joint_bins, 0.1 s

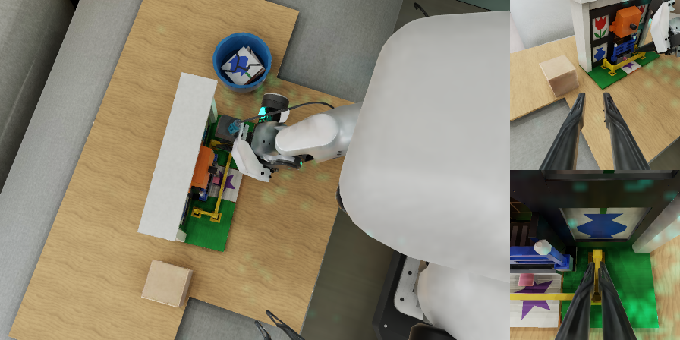R joints -27 -3 35 24 18 -27 27, 323 -54 42, 75 8 -66, 11 -99 0, 4. L joints 35 65 -19 -33 -37 13 -23, 164 182 153, 85 -47 -26, -48 -88 0, 18. Camera 202 130 955, 6 -17 -98, -94 -34 0

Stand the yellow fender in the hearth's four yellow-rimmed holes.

128 129 128 130 128 128 127 0 128 128 128 128 128 128 128 107
